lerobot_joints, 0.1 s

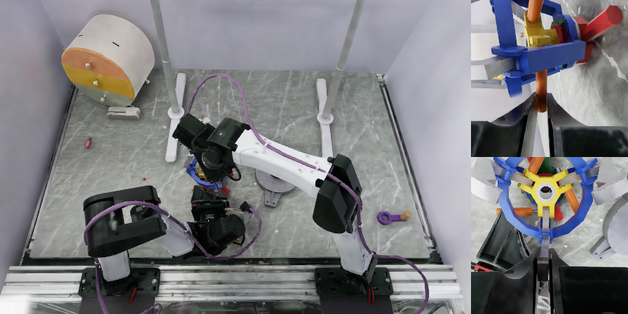R joints 59 119 111 -65 14 27, 249 60 136, 35 12 -93, 48 -87 7, 9. L joints -72 101 26 33 -68 43, 237 107 62, 96 0 -27, -26 -14 -96, 11. Camera -175 42 954, 51 -4 -86, -1 -100 4
{"right_j1.pos": 58.8, "right_j2.pos": 119.4, "right_j3.pos": 111.1, "right_j4.pos": -64.8, "right_j5.pos": 14.1, "right_j6.pos": 27.1, "right_grip.pos": 10, "left_j1.pos": -72.3, "left_j2.pos": 100.8, "left_j3.pos": 25.7, "left_j4.pos": 33.2, "left_j5.pos": -67.6, "left_j6.pos": 43.2, "left_grip.pos": 12}

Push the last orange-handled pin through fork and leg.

{"right_j1.pos": 60.0, "right_j2.pos": 119.4, "right_j3.pos": 111.8, "right_j4.pos": -61.7, "right_j5.pos": 9.2, "right_j6.pos": 28.0, "right_grip.pos": 0, "left_j1.pos": -72.8, "left_j2.pos": 100.6, "left_j3.pos": 27.0, "left_j4.pos": 35.6, "left_j5.pos": -64.1, "left_j6.pos": 42.6, "left_grip.pos": 0}
